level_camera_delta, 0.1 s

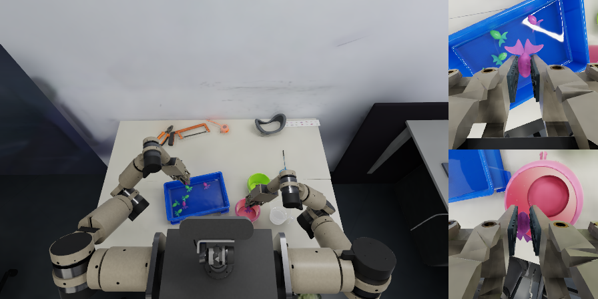R 92 1092 383, -37 93 -1, 93 37 1, 12. L -190 1053 480, 26 96 -4, 95 -27 -14, 12. Camera 1241, -1 85 52, 100 2 0

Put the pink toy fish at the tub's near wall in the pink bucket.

R500500500500500500492 L523529491498495505488
